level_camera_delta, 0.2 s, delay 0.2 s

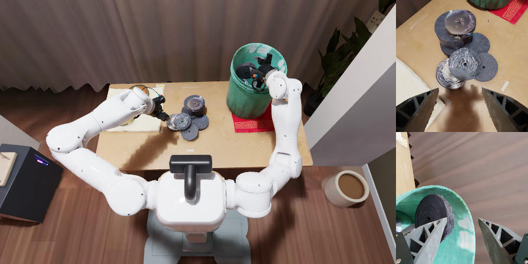R 236 811 790, -32 36 87, 20 -88 44, 44. L -189 1037 662, 36 88 30, 64 0 -77, 58. Camera 1238, -2 88 47, 100 2 0

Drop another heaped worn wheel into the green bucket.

R500492499502500499507 L500500500500500500501
